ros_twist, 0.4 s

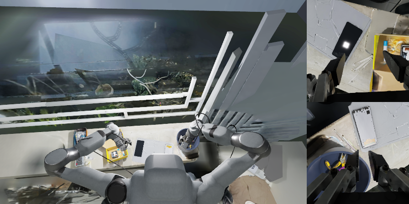R 364 -164 210, 0 24 -97, 37 90 22, 19. L 342 257 172, 0 -23 -97, -46 87 -20, 62. Camera -83 39 1470, 56 2 -83, 4 -100 1

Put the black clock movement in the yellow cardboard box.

finished: true
